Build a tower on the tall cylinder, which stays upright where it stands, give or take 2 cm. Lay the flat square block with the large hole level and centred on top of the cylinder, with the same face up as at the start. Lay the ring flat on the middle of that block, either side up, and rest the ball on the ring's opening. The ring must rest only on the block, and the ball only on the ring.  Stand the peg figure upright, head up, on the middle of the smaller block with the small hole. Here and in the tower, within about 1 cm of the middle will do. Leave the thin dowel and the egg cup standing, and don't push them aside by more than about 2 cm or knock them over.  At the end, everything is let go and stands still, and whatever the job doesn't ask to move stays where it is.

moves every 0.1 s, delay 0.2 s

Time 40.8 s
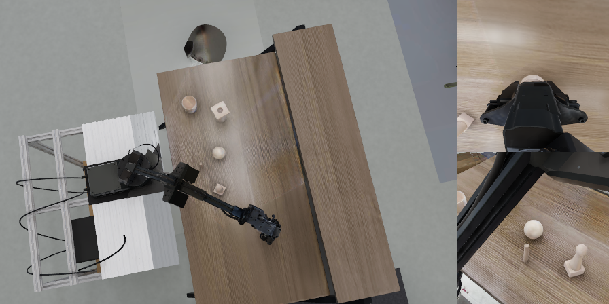C579 R523823254500600501473499596040

R501496502
R500495502
R500496502
R500497501
hold
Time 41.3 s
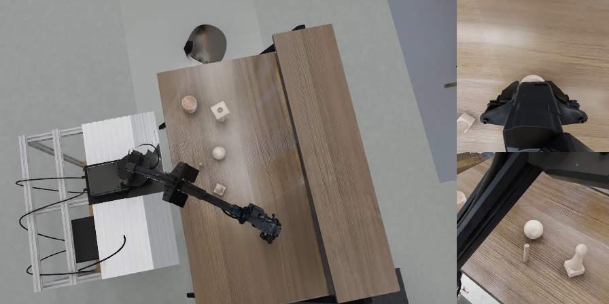C579 R523822255501600501473499596040

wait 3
R495495512
R491490525
R491487531
R492486533499498498490
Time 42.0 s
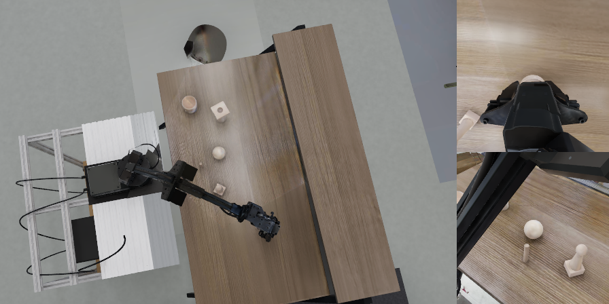C579 R521822258498600502474498597040

R491488534499498498490
R492488533499499498490
R492489533499499498490
R492489534499498497490
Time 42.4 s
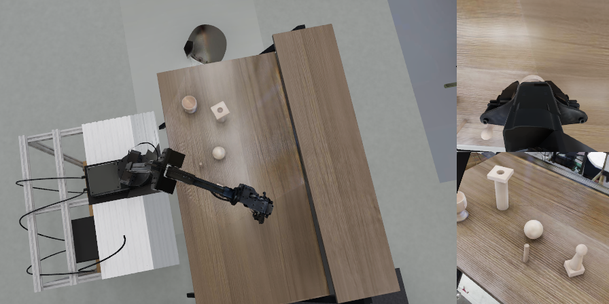C579 R516817271497600502474497597040

R491489534499498497490
R491489535499498498490
R491489535499497498490
R491490534499497498490
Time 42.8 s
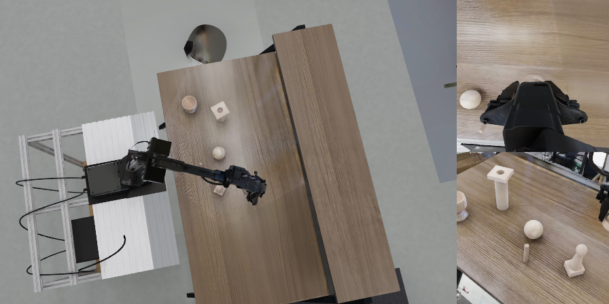C579 R511813285498600502475497597040

R491490534
R490490534
R489491535
R489490535
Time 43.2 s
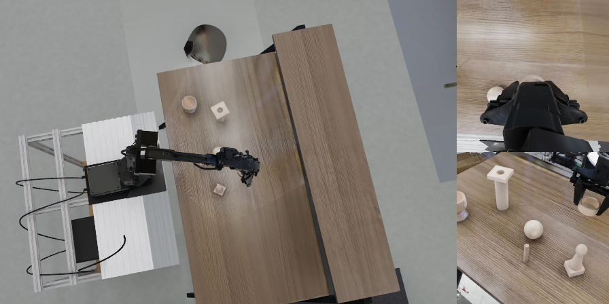C579 R507809298499600502475498597040

R488491534
R488490534
R488490534
R488489534500497500490
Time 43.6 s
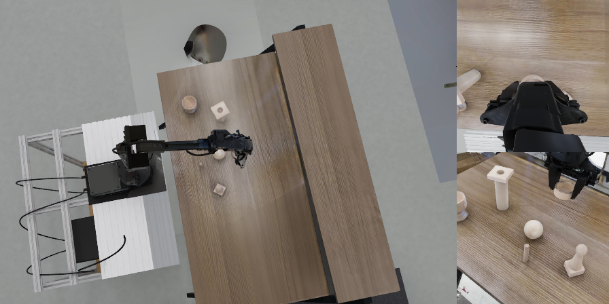C579 R503806309500600502475498597040

R487490535499497500490
R488490535499497499490
R488491536500497499490
R488491535500497499490
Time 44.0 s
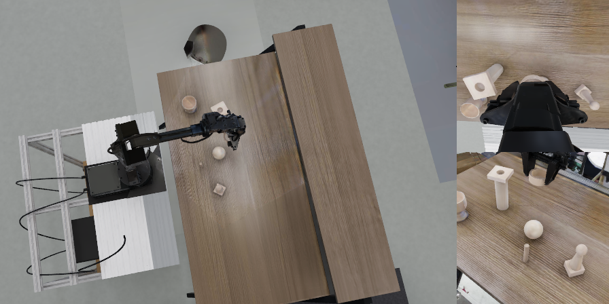C579 R497803323497600501475499597040

R488495535500497499490
R489497532500497499490
R492499523500497500490
R494506517
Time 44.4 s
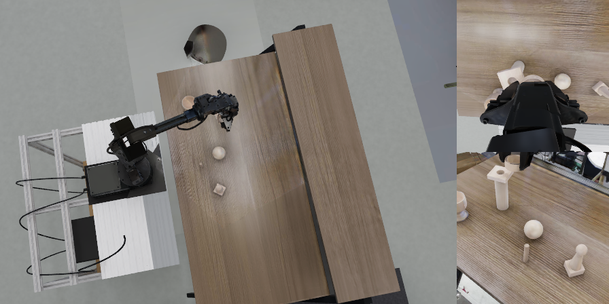C579 R492800335498600501474499597040

R496511514
R497513512
R499509508
R500511504
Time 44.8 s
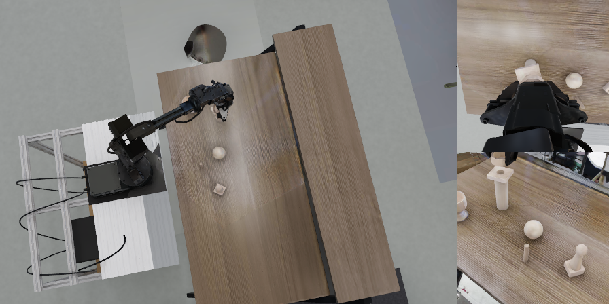C579 R490801341499600501472499596040

R502511502
R502512501
R502511501
R502510500
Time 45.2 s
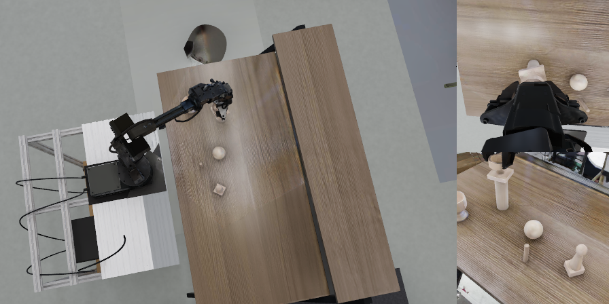C579 R490803342499600501472499596040

R502509501
R502510501
R502508500
R501506500
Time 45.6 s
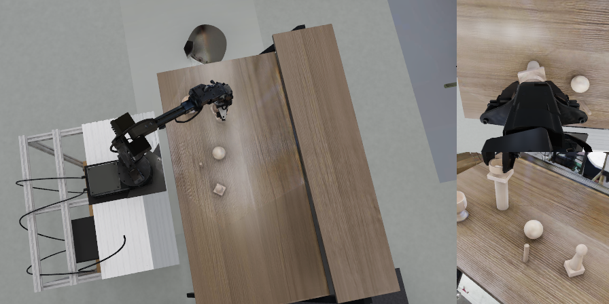C579 R490805342499600501472499596040

R502504501
R502504500
R502503501
R502504501
R502503500
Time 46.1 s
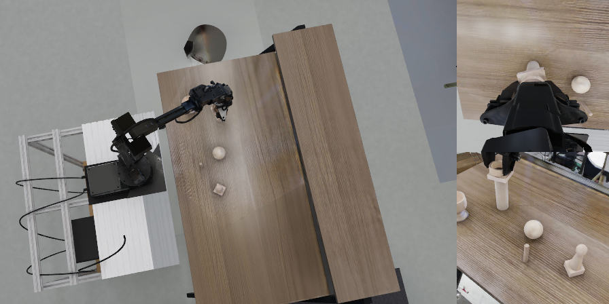C579 R489806341498600501472499596040

hold
hold
R500501500500500500514
R500500500500500500513
R500500500500500500510
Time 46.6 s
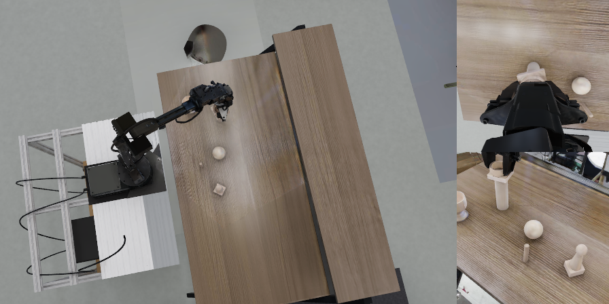C579 R490807342499600501472499596040

hold
hold
hold
R500487500
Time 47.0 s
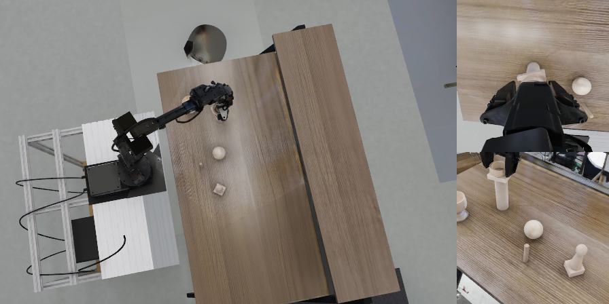C579 R490807342499600501472499596050

R500475500
R500472495
R500474490
R499484479
R500494470
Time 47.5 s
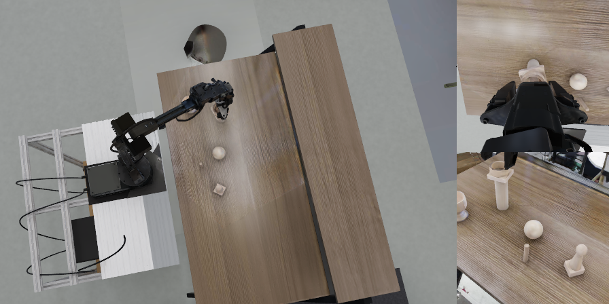C579 R489801341497600500472499596050

R500500465
R500504463
R501507464501502498500
R501509465501503498500
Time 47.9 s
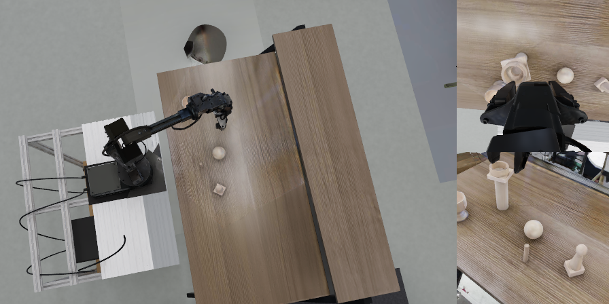C579 R488801330496600500470499595050

R501514468501503498500
R501518470
R500519477
R500518483
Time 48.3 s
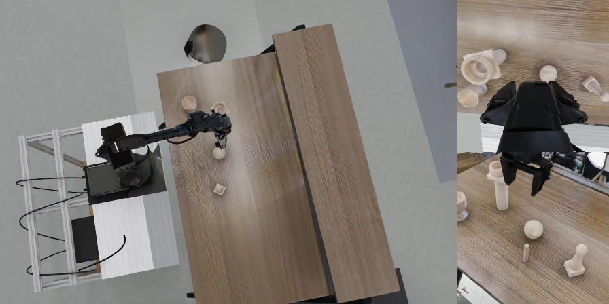C579 R489807320498600501471499596050

R500516488
R500510492
R501510494
R501511496
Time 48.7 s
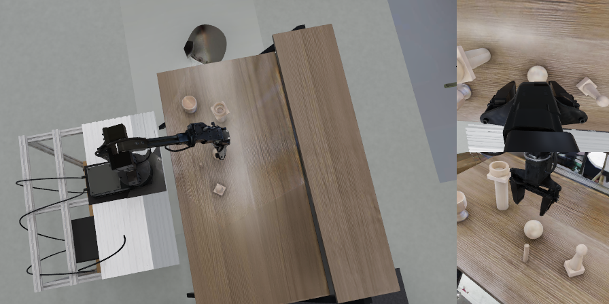C579 R488813314500600501472499596050

R500511497
R500509497
R500508497
R500508497
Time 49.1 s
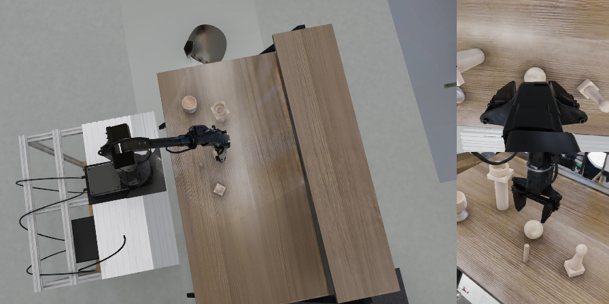C579 R489817313500600500472500596050

R500507497
R500506498
R501503498
R501501498
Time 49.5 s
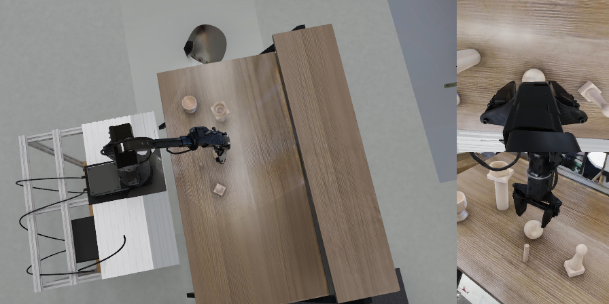C579 R489820312500600500472500596050

hold
hold
hold
hold
hold
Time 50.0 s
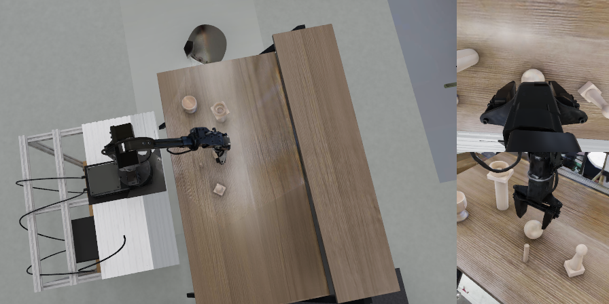C579 R489821312500600500472500596050

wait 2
R500507501
R500513501
R499512500
R499510500
R499510500
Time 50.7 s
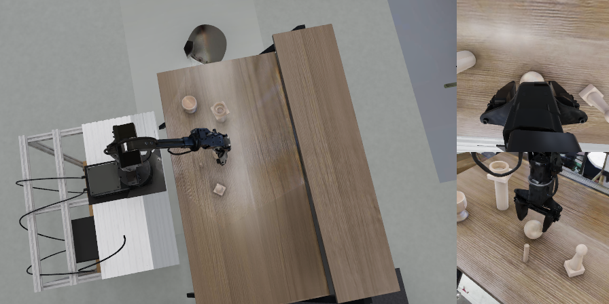C579 R489824312501600500472500596050

R499509500
R499508500
R499507501
R499507500
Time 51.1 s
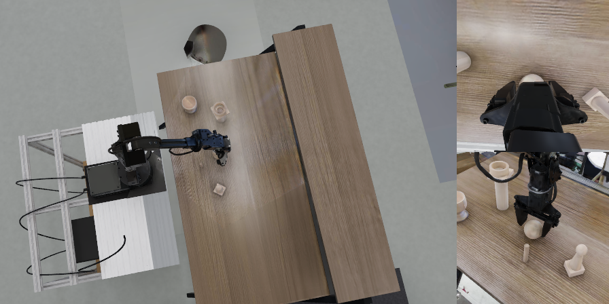C579 R489827312501600500472500596050

R499507500
R499504501
R499502500
hold
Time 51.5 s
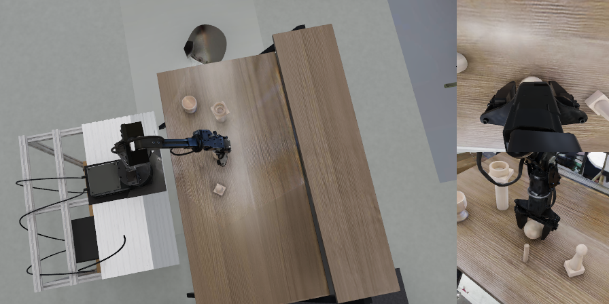C579 R489830312500600500472500596050

hold
R499500501500500500460
R499500500500500500460
R500500500500500500461
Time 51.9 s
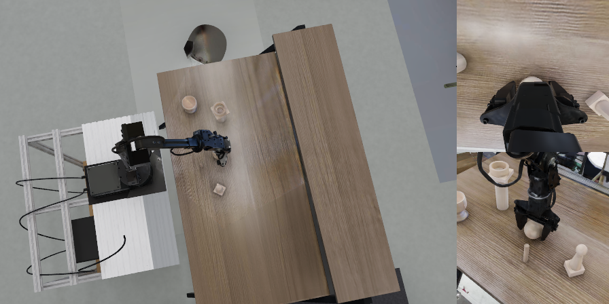C579 R489830312500600500472500596040

R499500501500500500461
R500500500500500500461
R500488500
R500476500
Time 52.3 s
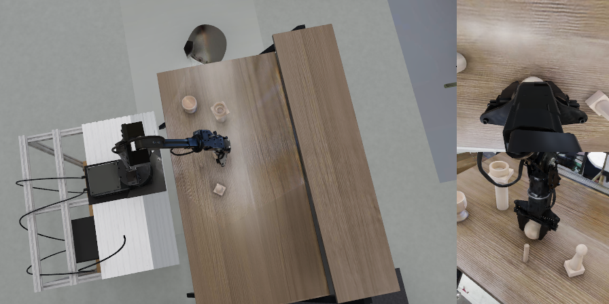C579 R489830312500600500472500596040

R500468502
R503463504
R503475503
R503489501
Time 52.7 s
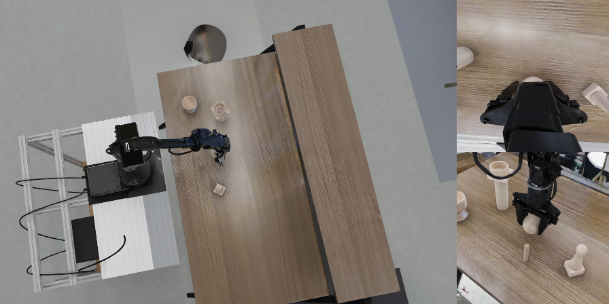C579 R488821312497600500472499596040

R501496501
R500496501
R501496501
R501496501
R500497501
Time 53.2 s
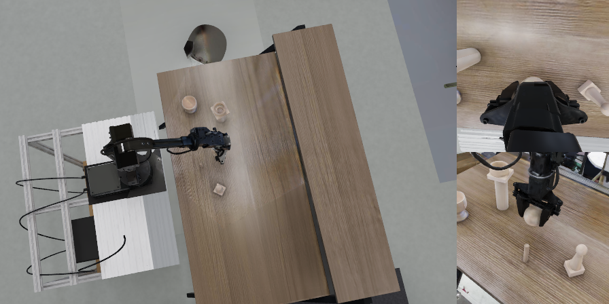C579 R488819312499600501472499596040

R500498501
hold
hold
hold
